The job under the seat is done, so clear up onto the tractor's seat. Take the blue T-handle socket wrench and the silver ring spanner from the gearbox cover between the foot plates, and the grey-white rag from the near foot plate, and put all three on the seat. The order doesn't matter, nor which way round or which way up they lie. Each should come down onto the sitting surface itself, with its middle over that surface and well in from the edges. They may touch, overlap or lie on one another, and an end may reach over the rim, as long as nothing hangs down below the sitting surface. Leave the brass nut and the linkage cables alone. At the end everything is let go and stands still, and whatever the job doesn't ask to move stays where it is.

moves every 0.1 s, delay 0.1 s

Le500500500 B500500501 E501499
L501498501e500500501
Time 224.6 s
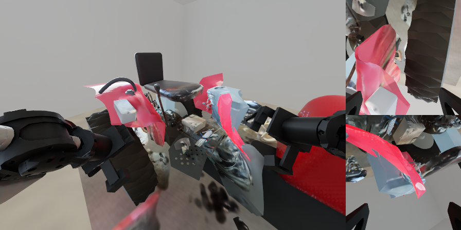C534 R570553310500560580412462528089e672539236 L455570302499582557424536446089e358557236 E500533

L502498502e501502503
L504496503502501498500e501503504
L505496504502501498500e502505505
L506502503500501498500e502507507
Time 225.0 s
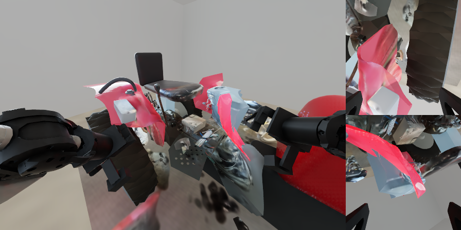C534 R570553310500560580412462528089e672539236 L456570302500581558424538447089e359558238 E500533

L510501504500502497500e503508510
L510499506502502497500e504508511
L511499507502502496500e504510511
L512499506501502496500e505511512
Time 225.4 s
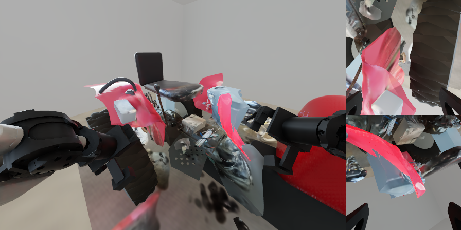C534 R570553310500560580412462528089e672539236 L459571303504581558424540449089e360561241 E500533

L513500506501501495500e506513514
L514498507502501495500e507515514
L515499507501502494500e507517514
L516499506501502493500e508518513
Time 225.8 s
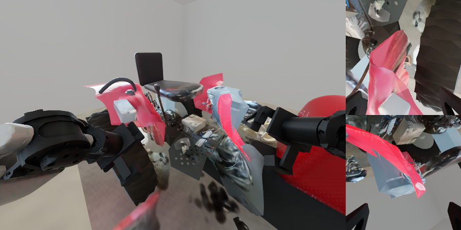C534 R570553310500560580412462528089e672539236 L464570305510580560426546451089e362566246 E500533

L515499507502502493500e508520513
L516500507501502493500e510522513
L516500507501501492500e511523513
L516499507501500491500e512525512
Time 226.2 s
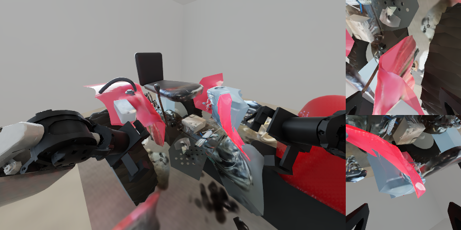C534 R570553310500560580412462528089e672539236 L470570308518577560429553453089e366574250 E500533

L515499507501500491500e512527510
L514500508500501490500e513528509
L513499508501500490500e514530507
L512501508500499490500e515531506
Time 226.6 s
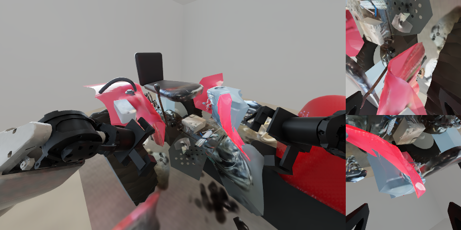C534 R570553310500560580412462528089e672539236 L476569310528574562437563454089e370584254 E500533

L512500507500499489500e516532505
L509499509500498488500e517533503
L507500509499497488500e518533501
L506502509498497488500e519534499
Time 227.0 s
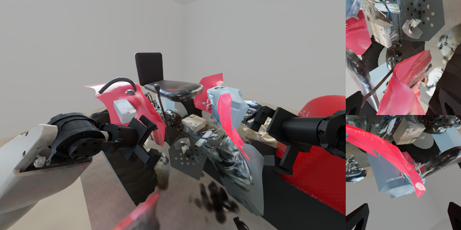C534 R570553310500560580412462528089e672539236 L479569313537569563448571453089e376597255 E500533

L504501509499496488500e520534497
L502502510499495488500e520535494
L500504509498495487500e521535491
L497504510498494487500e521534489
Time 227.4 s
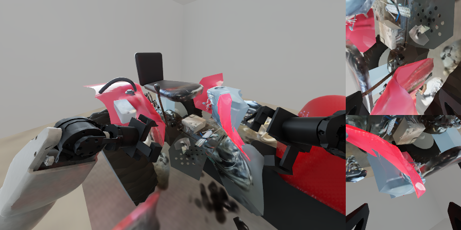C534 R570553310500560580412462528089e672539236 L481569316544563564463578449089e384610254 E500533

L495507510498493488500e522534486
L493508510498493488500e523533485
L490509510497493488500e523532483
L488511510496492488500e524531481
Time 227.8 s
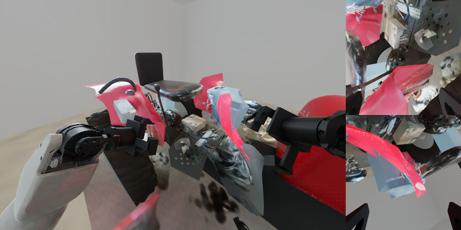C534 R570553310500560580412462528089e672539236 L478571320548557567481581444089e392623248 E500533

L486512509496491488500e524529479
L484514509496490488500e524528477
L482517508496490489500e524527475
L480518507496490490500e524525474
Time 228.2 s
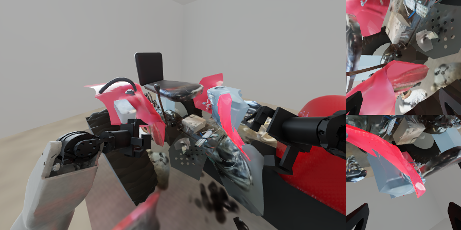C534 R570553310500560580412462528089e672539236 L472576324547553570502579439089e401634240 E500533

L479520505495489490500e524523473
L478521504495489490500e524521472
L477523503495489491500e524520471
L475525502495489491500e524518471
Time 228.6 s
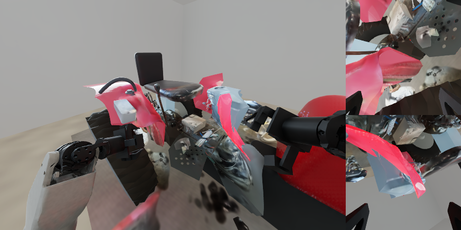C534 R570553310500560580412462528089e672539236 L463583325544552573521573435089e410642229 E500533

L475525500495489492500e524516471
L475527498494489492500e523514471
L475527497494489493500e522512472
L475526496495489494500e521510473
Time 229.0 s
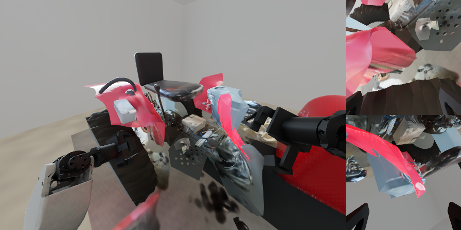C534 R570553310500560580412462528089e672539236 L453593325538553576539565435089e419648218 E500533

L476526494495489494500e520509473
L476526492495489494500e520507474
L476526492495490495500e519506475
L478525491495491496500e517505477
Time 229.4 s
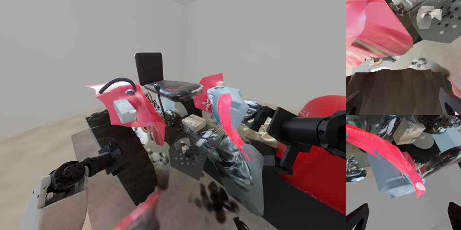C534 R570553310500560580412462528089e672539236 L444603323531556577553557437089e426652207 E500533

L479524490495491497500e516504479
L480522490495491497500e515503480
L482520490496492497500e514502482
L484518491496493497500e513501484
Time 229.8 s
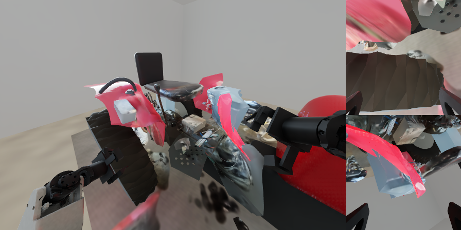C534 R570553310500560580412462528089e672539236 L436612318524560576562550440089e432653199 E500533

L485517491496493498500e511501486
L487514492497494498500e510500487
L489512493498496499500e508500489
L491509495498497499500e507500492
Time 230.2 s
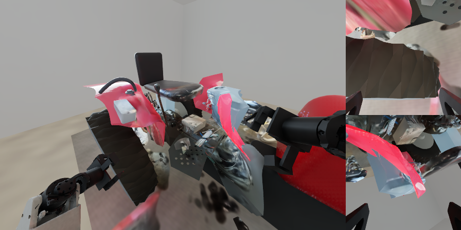C534 R570553310500560580412462528089e672539236 L431618315520563575569546443089e436653193 E500533

L493507496499497499500e505500494
L495503498e503500496
L497502499e502500498
L498500501
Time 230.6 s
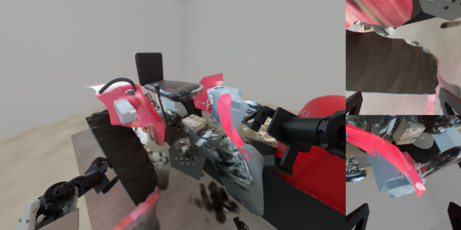C534 R570553310500560580412462528089e672539236 L429621313518564574571544444089e438653191 E500533

L498499501
L498499501
L498499501
L498499501
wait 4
B503498495
B506495489
B508493484
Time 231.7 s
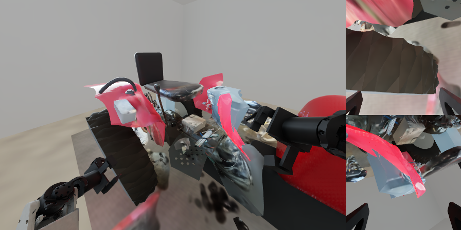C534 R570553310501560580412463528089e672539236 L428621314518564575571544445089e438653191 E500533

B510491482
B511491481
B512490481
B512490481
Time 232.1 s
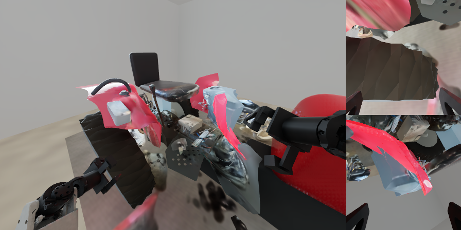C533 R572555313501560580412463529089e674541239 L430622317518564575571544445089e439655194 E500533

B512490481
B512490481
B512491481
B512491481
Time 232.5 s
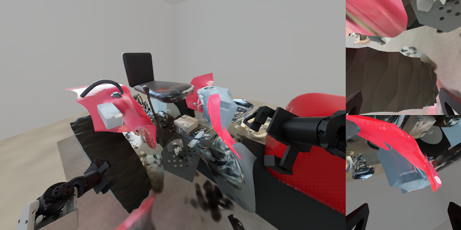C534 R571554310502560580412463530089e671540234 L428622315519564574570544444089e437655192 E500533

B512491481
B512491481
B512490481
B512490481
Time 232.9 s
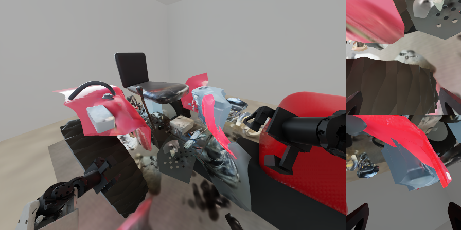C532 R566553308501560580412463529089e667539232 L423621312519564574570544444089e432654189 E500533

B512490481
B512490481
B512491481
B512491481
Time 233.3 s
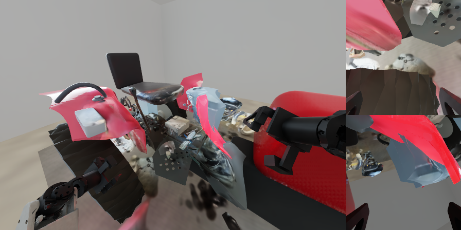C533 R570552313501560580412463529089e671538238 L428620317518564574571544445089e437652194 E500533

B512491481
B512491481
B512491481
B512491481
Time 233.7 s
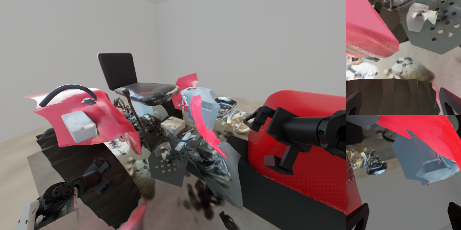C533 R574551312502560580412463530089e674537236 L432619318519564574570544444089e439651195 E500533

B512490481
B512490481
B512490481
B512491481
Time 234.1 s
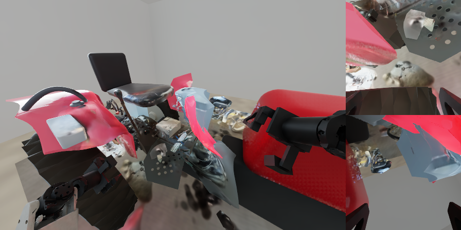C533 R568554312501560580412463529089e670540237 L426622316518564574571544445089e436655193 E500533

B512491481
B512491481
B512491481
B512491481
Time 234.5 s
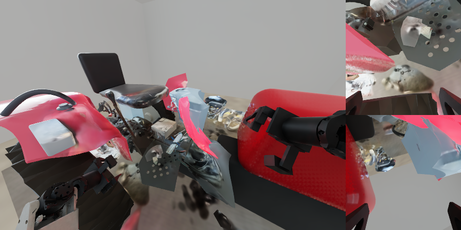C533 R570552312501560580412463528089e671538238 L427620315518564575571544445089e437653192 E500533

B512491482
B512491482
B512491481
B512491481
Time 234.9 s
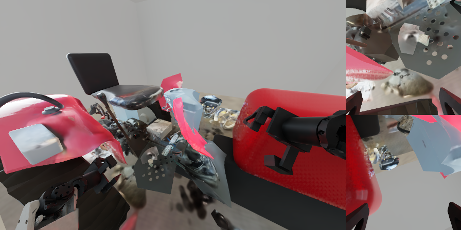C533 R572553314500560580412463528089e674538240 L429620316517564575571544445089e440653194 E500533

B512491481
B512491481
B513491481
B513491481
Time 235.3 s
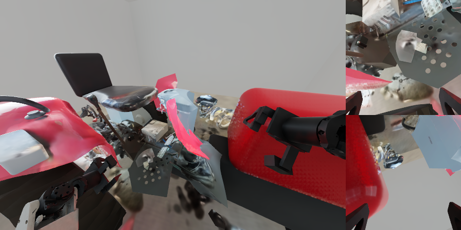C533 R569553317501560580412463529089e671539243 L427621321518564575571544445089e437653198 E500533

B513491481
B512490481
B512490481
B512491481
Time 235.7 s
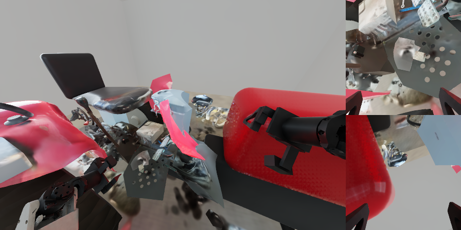C533 R573554308501560580412463528089e675539234 L431621312518564575571544445089e441654189 E500533

B512491481
B512491481
B512491481
B512491481
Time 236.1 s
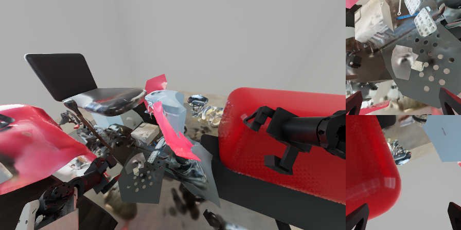C533 R570553312501560580412463529089e671539237 L428620317519564574570544444089e437653194 E500533

B512491481
B512491481
B512491481
B512491481
